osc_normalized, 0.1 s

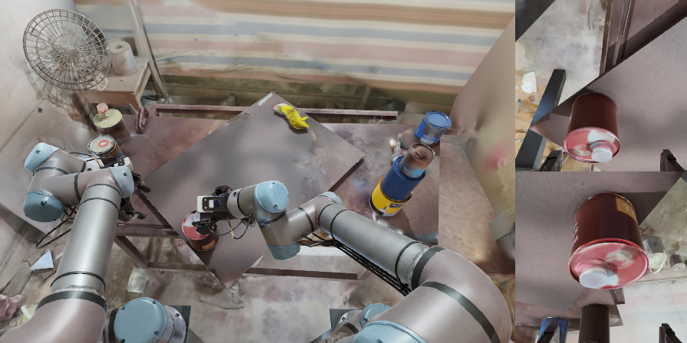R 303 194 228, 20 69 -69, -96 29 1, 87. L 325 357 230, 3 -64 -77, 100 6 -1, 87. Camera -122 34 1061, 57 -1 -82, 2 -100 3

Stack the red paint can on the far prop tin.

[-0.012, -0.028, -0.009, -0.006, 0.003, -0.009, -1.00, -0.008, -0.025, -0.010, 0.002, 0.000, -0.009, -1.00]
